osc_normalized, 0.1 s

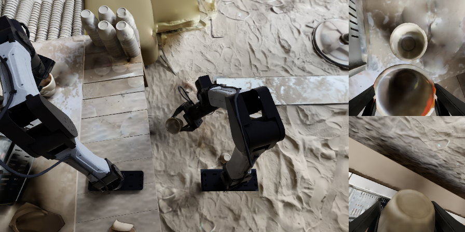R 221 -16 494, -24 72 -65, -75 -56 -34, 59. L 338 456 648, 7 32 -94, 97 -26 -2, 68. Camera -4 -2 1294, 30 0 -95, -1 -100 0

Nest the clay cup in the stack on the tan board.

[0.001, -0.002, -0.002, 0.002, -0.002, -0.002, -0.14, 0.000, 0.000, 0.000, 0.000, 0.000, 0.000, -0.34]
